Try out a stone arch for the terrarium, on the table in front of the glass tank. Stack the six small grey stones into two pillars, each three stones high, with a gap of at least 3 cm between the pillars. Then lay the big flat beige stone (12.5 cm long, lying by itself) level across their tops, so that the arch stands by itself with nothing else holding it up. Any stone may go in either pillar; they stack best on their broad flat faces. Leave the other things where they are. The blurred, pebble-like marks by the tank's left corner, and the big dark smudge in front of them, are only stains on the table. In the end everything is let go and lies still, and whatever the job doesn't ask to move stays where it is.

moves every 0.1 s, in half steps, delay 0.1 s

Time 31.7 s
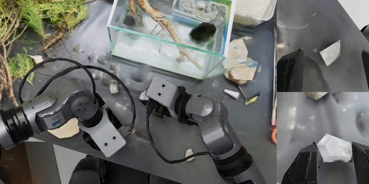C579 R515672281434570529542501591028e563638226 L497669252536582455421501438048e440622249

R498512500 L498502494
R498510498 L496504496
R498504498 L498510498498498502491
R498504498 L500520500500496502491
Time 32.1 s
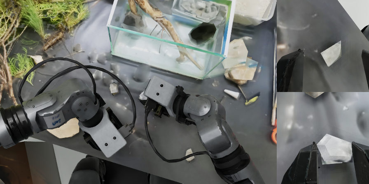C579 R515674282435570530542501591028e563639227 L497670252535582455421500438044e440621249

L502526498500494502494
L504530500
L502530500
L502530500502498500500
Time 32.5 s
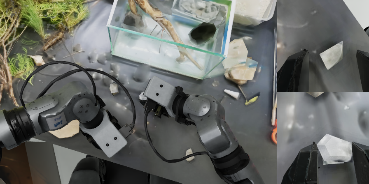C579 R514674281435570529542501591028e563639227 L497674251536582455423499436039e440623249

R500500500500500500518 L500526500
R500500500500500500518 L502522500
R500500500500500500516 L502514500
L500506500
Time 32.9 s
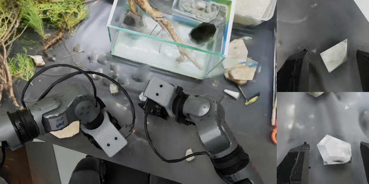C579 R514674281434570529542501591045e563639226 L497678252537582456424499435039e441624248

R506490498 L500502500500502500462
R512482495 L500502498500502500462
R517476489 L500502498500502500477
R519476487 L500502498500500500480
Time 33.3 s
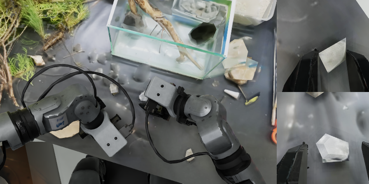C579 R516672281435570530542500591045e564638226 L497678252537582456424500435021e441624248

R519478481498504502500 L500502498500500500480
R519480479498508502500 L500502498500500500480
R521484477500512502500 L500490500
R521488477502516502500 L500478500
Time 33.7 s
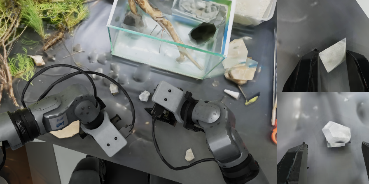C579 R519669277436570531545501589045e566638221 L497678252537582456424500436021e441624248

R523492477502518502500 L498468506
R521492479502518502500 L499466516500496500490
R519492479502518504500 L499470524500488498490
R517494477502520504500 L499472528500480498490
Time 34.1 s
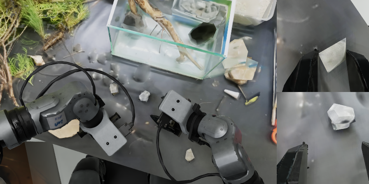C579 R523669273439569539554501584045e566638213 L496674253537582457425499434021e440622249

R519496475502520504500 L498476532502478498490
R519496475502518502500 L498478536502478498490
R519496475502518502500 L498482538502476498490
R517494477502518502500 L498482540502476498490
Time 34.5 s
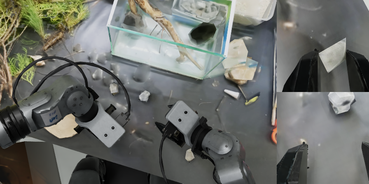C579 R526669268443568546564502577045e565638205 L496671257542582461434499425021e439621248

R517496477502518502500 L496484542502474500490
R519496477504518502500 L496484542502476500490
R519498475504518502500 L494484544502476500490
R519496475504518500500 L494484544502476498490
